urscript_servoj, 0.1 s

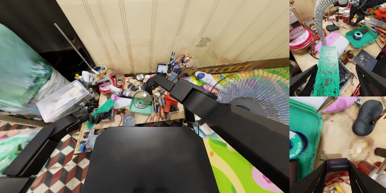R joints -45 3 59 -44 1 49 29, 601 30 46, 16 34 -93, 97 10 20, 42. L joints -25 -41 6 100 31 -33 -19, 407 309 149, 66 -48 -57, -59 -81 0, 85. Torso joints 327. Base. Camera 217 23 646, 50 0 -87, 0 -100 0
servoj([-0.7855, 0.0460, 1.0378, -0.7673, 0.0108, 0.8630, 0.5055]) # right
rq_move(147) # right
servoj([-0.4312, -0.7069, 0.1008, 1.7527, 0.5477, -0.5707, -0.3341]) # left
rq_move(39) # left
set_torso([0.327])
set_base([0.000, 0.000, 0.0000])

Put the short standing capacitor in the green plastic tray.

servoj([-0.7468, 0.0602, 0.9791, -0.8470, -0.0780, 0.8629, 0.5766]) # right
rq_move(181) # right
rq_move(35) # left
set_base([0.000, 0.000, -0.0011])
